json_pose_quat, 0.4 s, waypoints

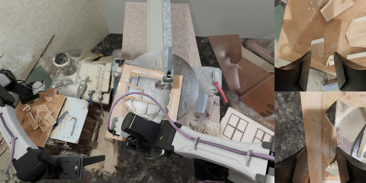R 110 -14 395, 8 41 -91, 98 -21 -1, 57. L 348 628 83, 2 -16 -99, -93 -36 3, 46. Camera 62 -6 1102, 31 1 -95, 1 -100 -1
{"right": {"position": [0.110, -0.014, 0.395], "rotation": [0.138, -0.762, -0.613, -0.161], "gripper": 0.057}, "left": {"position": [0.348, 0.628, 0.083], "rotation": [0.057, 0.823, -0.563, 0.054], "gripper": 0.046}}

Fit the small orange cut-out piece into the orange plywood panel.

{"right": {"gripper": 0.016}, "left": {"position": [0.355, 0.633, 0.068], "rotation": [0.045, 0.824, -0.562, 0.058]}}
